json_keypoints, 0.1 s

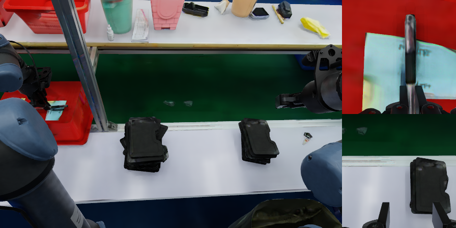R 373 -363 439, 51 0 -86, 2 -100 1, 42. L 589 434 149, -1 -15 -99, -99 -13 3, 9. Camera 1 4 904, 59 -8 -81, -5 -100 6
{"right": {"points": [312.1, -362.9, 542.0, 372.7, -331.7, 438.4, 374.1, -393.9, 439.2]}, "left": {"points": [590.2, 452.0, 267.2, 574.9, 431.6, 149.1, 603.5, 435.4, 148.2]}}

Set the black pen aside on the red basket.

{"right": {"points": [312.1, -362.9, 542.0, 372.7, -332.0, 438.4, 374.1, -393.6, 439.2]}, "left": {"points": [584.3, 460.5, 270.1, 578.3, 439.3, 151.7, 597.2, 445.8, 151.3]}}
